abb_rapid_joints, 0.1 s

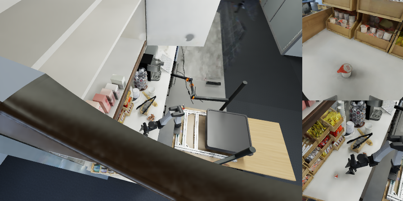R joints 28 95 34 39 0 -3, 375 200 262, 82 44 -37, 49 -87 5, 57. Camera 156 680 1719, 12 -53 -84, -98 -22 0
MoveAbsJ [28.4,95.1,34.2,39.1,0.0,-3.5], vmax, fine, tool0;
g_MoveTo 56.9;

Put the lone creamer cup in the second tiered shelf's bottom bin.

MoveAbsJ [31.5,99.2,32.0,52.9,7.6,0.0], vmax, fine, tool0;
g_MoveTo 58.0;
